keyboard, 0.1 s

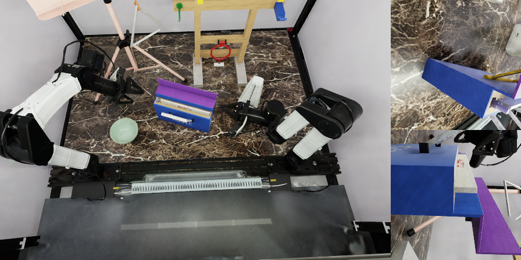R 104 741 401, -95 1 31, -1 -100 -1, 0. L -239 719 445, 70 71 11, 70 -71 13, 69. Camera 878, -1 92 38, 100 1 0

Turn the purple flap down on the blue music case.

L> f2 w2 k3 q2
